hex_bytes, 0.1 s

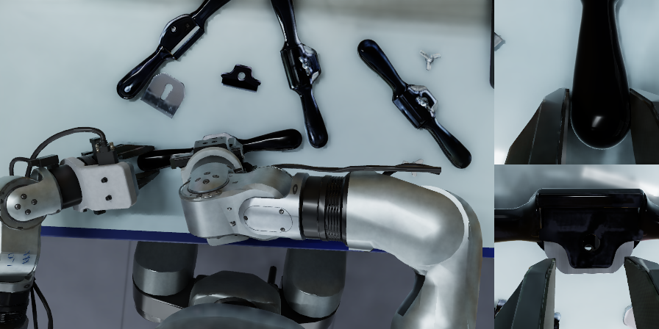R -30 667 -130, -2 99 12, -99 0 -15, 30. L -117 690 -154, 74 67 10, 15 -1 -99, 26. Camera 704, 1 97 -22, 100 -1 0

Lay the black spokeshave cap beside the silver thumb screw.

7F67F981E8087FD80B9E5800800800800800800FFF
